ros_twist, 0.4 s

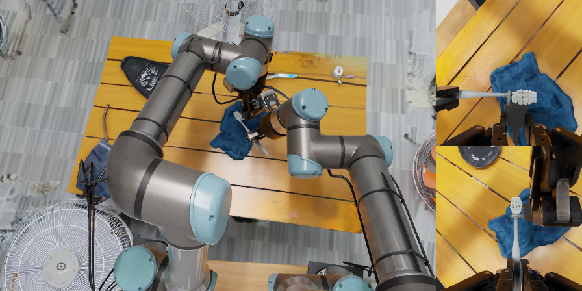R 411 5 148, 1 37 -93, 54 -78 -31, 11. L 497 35 118, -37 4 -93, 74 62 -27, 26. Camera 73 -2 1207, 27 10 -96, 13 -99 -7

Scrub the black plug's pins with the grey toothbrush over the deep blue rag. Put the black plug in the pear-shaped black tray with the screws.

right_twist: {linear: {x: -0.048, y: -0.040, z: 0.019}, angular: {x: 0.00, y: 0.00, z: 0.00}}
right_gripper: {position: 0.000}
left_twist: {linear: {x: 0.000, y: 0.001, z: 0.001}, angular: {x: 0.00, y: 0.00, z: 0.00}}
left_gripper: {position: 0.000}
